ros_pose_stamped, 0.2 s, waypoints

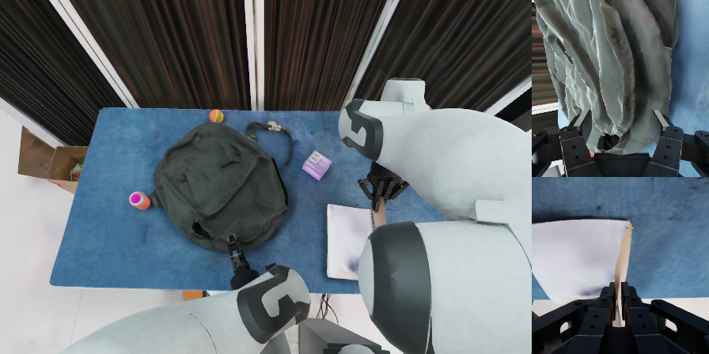R 420 -306 103, -62 -6 -78, 6 -100 2, 5. L 291 73 76, 74 32 -58, -53 -24 -81, 58. Camera 194 -4 848, 37 1 -93, 5 -100 1
right_pose: {position: {x: 0.4198, y: -0.3063, z: 0.1029}, orientation: {x: 0.943, y: 0.026, z: -0.330, w: 0.020}}
right_gripper: {position: 0.0054}
left_pose: {position: {x: 0.2909, y: 0.0731, z: 0.0758}, orientation: {x: -0.746, y: 0.485, z: -0.251, w: 0.381}}
left_gripper: {position: 0.0577}

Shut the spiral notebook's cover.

right_pose: {position: {x: 0.3673, y: -0.3099, z: 0.1091}, orientation: {x: 0.943, y: 0.077, z: -0.324, w: 0.028}}
right_gripper: {position: 0.0002}
left_pose: {position: {x: 0.2942, y: 0.0768, z: 0.0728}, orientation: {x: -0.750, y: 0.484, z: -0.245, w: 0.379}}
left_gripper: {position: 0.0580}
